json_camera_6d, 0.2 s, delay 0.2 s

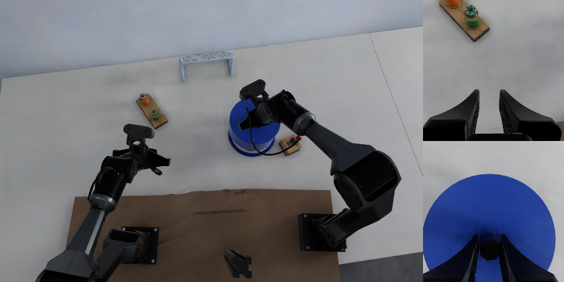R 143 -76 922, -15 5 99, 86 -48 16, 21. L -193 38 888, 9 -12 99, 98 16 -7, 24. Camera 991, -1 -33 -95
{"right": {"position": [0.143, -0.076, 0.922], "rotation": [-0.478, -0.878, -0.029, 0.865, -0.476, 0.160], "gripper": 0.021}, "left": {"position": [-0.193, 0.038, 0.888], "rotation": [0.149, -0.980, -0.130, 0.985, 0.159, -0.068], "gripper": 0.024}}

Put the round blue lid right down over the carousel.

{"right": {"position": [0.145, -0.067, 0.934], "rotation": [-0.481, -0.877, -0.006, 0.865, -0.476, 0.159], "gripper": 0.009}, "left": {"position": [-0.193, 0.038, 0.888], "rotation": [0.150, -0.980, -0.130, 0.985, 0.160, -0.067], "gripper": 0.024}}
